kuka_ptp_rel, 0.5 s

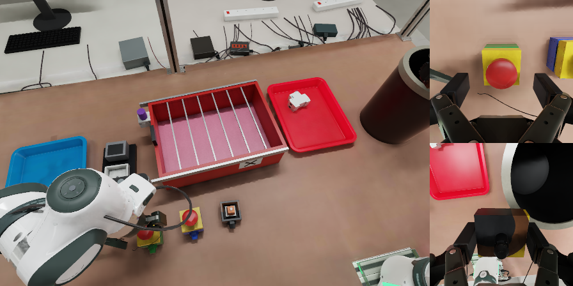R joints -108 56 118 -119 -49 85 30, 451 -667 349, -1 -2 -100, -13 -99 2, 63. L joints -70 1 19 -145 -2 146 -48, 284 169 110, 0 0 -100, -3 -100 0, 83. Camera 143 -7 790, 47 -10 -88, -22 -98 -1

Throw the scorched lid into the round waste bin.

R: PTP_REL {A1 0.89, A2 -0.55, A3 -3.43, A4 6.27, A5 -1.66, A6 -1.39, A7 -5.58}
R: GRIP(23.0)
